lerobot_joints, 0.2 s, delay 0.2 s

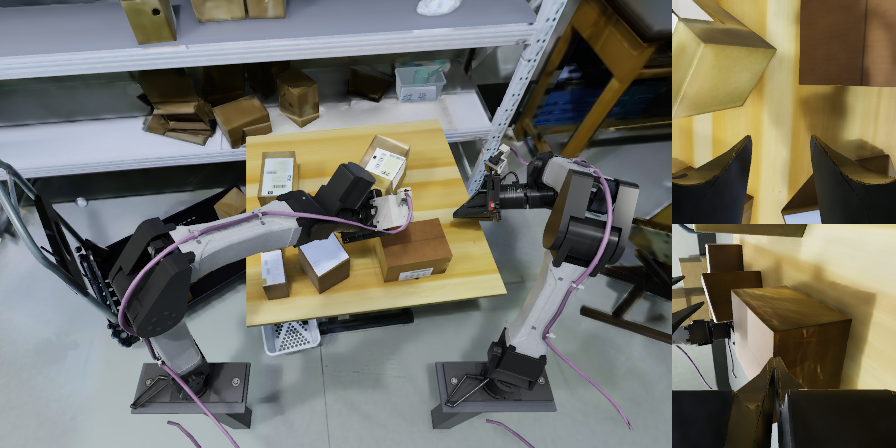R joints -19 118 81 -62 -67 -20, 354 -269 103, 25 89 -38, 9 -42 -90, 0. L joints -52 98 74 -19 0 38, 306 -43 143, 46 -57 -68, -87 -16 -46, 41. Camera -169 15 849, 55 0 -84, 0 -100 0
{"right_j1.pos": -19.0, "right_j2.pos": 117.9, "right_j3.pos": 81.4, "right_j4.pos": -61.6, "right_j5.pos": -67.4, "right_j6.pos": -20.5, "right_grip.pos": 0, "left_j1.pos": -51.9, "left_j2.pos": 98.3, "left_j3.pos": 74.5, "left_j4.pos": -19.0, "left_j5.pos": -0.4, "left_j6.pos": 38.1, "left_grip.pos": 47}

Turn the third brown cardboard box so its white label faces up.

{"right_j1.pos": -22.4, "right_j2.pos": 121.2, "right_j3.pos": 83.5, "right_j4.pos": -80.8, "right_j5.pos": -59.3, "right_j6.pos": -33.1, "right_grip.pos": 0, "left_j1.pos": -69.7, "left_j2.pos": 97.7, "left_j3.pos": 62.2, "left_j4.pos": -8.5, "left_j5.pos": -31.7, "left_j6.pos": 35.8, "left_grip.pos": 49}
